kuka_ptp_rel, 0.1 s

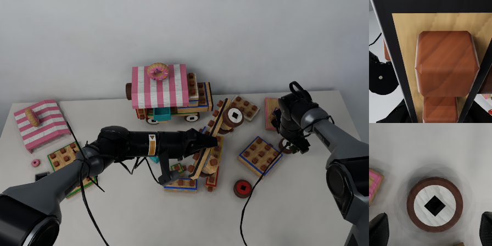R joints 5 117 -83 -18 57 84, 414 -324 53, 9 -25 -96, -94 -34 0, 71. L joints -24 106 -67 86 -55 46, 327 -59 208, 10 -95 -29, 22 31 -93, 31. Camera 14 15 800, 54 -3 -84, -5 -100 0

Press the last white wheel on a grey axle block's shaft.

R: PTP_REL {A1 -0.28, A2 0.52, A3 0.55, A4 -0.22, A5 -1.09, A6 0.10}
R: GRIP(71.4)
L: PTP_REL {A1 0.24, A2 -0.13, A3 0.44, A4 0.09, A5 -0.09, A6 -0.40}
L: GRIP(0.0)
